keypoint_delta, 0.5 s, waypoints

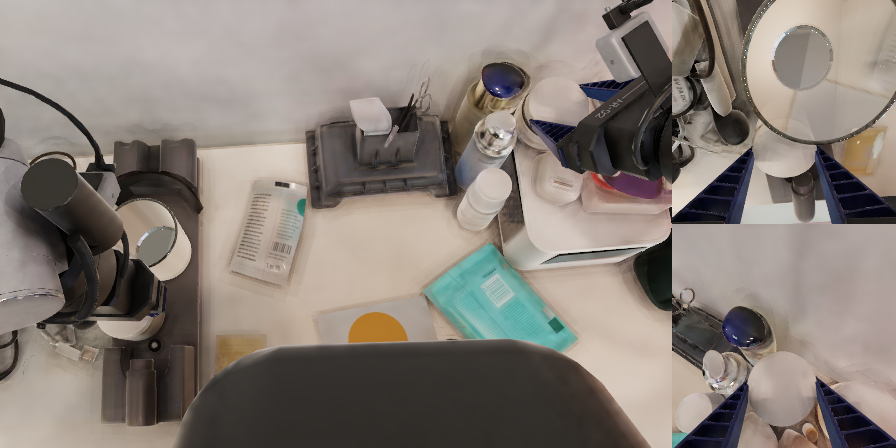R 233 594 297, -44 69 57, 79 0 61, 63. L -228 672 96, 0 100 0, 100 0 -2, 59. Camera 741, 0 96 27, 100 0 0

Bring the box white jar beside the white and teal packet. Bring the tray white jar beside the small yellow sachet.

R493455488517504511497505489 L501463500486500499513500499
